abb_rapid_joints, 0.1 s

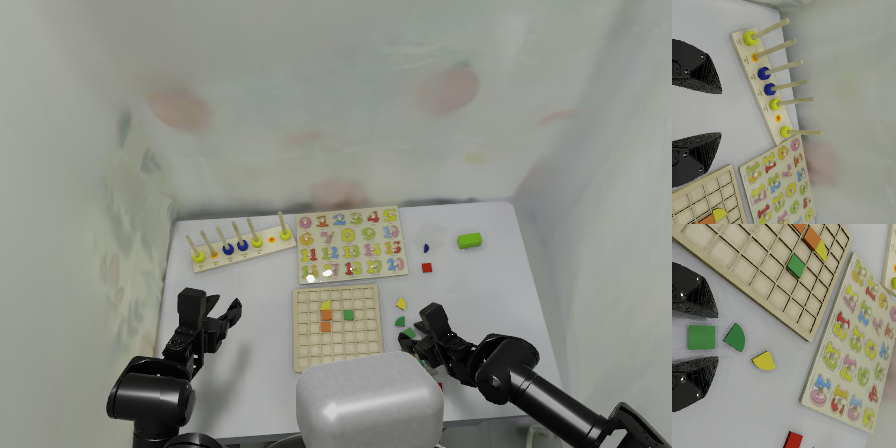R joints -18 -54 51 -113 -57 35 -17, 414 -141 28, 53 37 -76, 57 -82 0, 39. L joints 18 20 21 -145 27 73 -7, 422 304 188, 78 -14 -61, -18 -98 0, 39. Camera 3 19 1287, 50 3 -87, 3 -100 -1
T_ROB_R: MoveAbsJ [-18.2,-53.8,51.0,-113.2,-56.8,35.5,-16.6], vmax, fine, tool0;
T_ROB_R: g_MoveTo 39.3;
T_ROB_L: MoveAbsJ [18.4,20.1,21.1,-144.9,27.0,72.5,-6.9], vmax, fine, tool0;
T_ROB_L: g_MoveTo 39.2;

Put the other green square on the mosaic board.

T_ROB_R: MoveAbsJ [-18.2,-53.8,51.0,-113.2,-56.8,35.4,-16.6], vmax, fine, tool0;
T_ROB_R: g_MoveTo 40.4;
T_ROB_L: g_MoveTo 39.5;
